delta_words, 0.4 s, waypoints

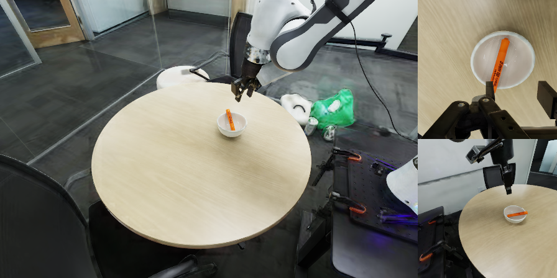R 126 452 675, -11 98 18, -83 1 -55, 51. Camera 669, 0 71 71, 100 1 0

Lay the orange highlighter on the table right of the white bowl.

R left 28 down 100 away 39 tipaway 2 cw 18 tipleft 1 open 1
